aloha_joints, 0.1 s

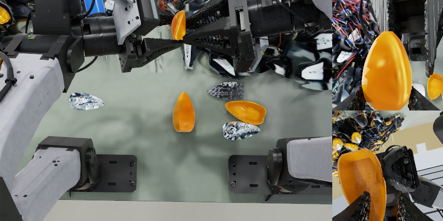R joints 3 84 52 -67 -74 95, 205 -12 194, -8 96 -27, -97 -1 25, 28. L joints -3 63 27 -11 67 46, 217 15 167, 20 -94 -29, -98 -21 -1, 41. Camera -36 2 704, 22 4 -97, 1 -100 -4
[-0.050, 1.102, 0.474, -0.200, 1.168, 0.798, 0.44, 0.050, 1.464, 0.907, -1.177, -1.287, 1.660, 0.29]

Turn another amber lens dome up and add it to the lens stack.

[-0.029, 1.106, 0.497, -0.276, 1.173, 0.857, 0.41, 0.034, 1.477, 0.921, -1.234, -1.283, 1.605, 0.30]
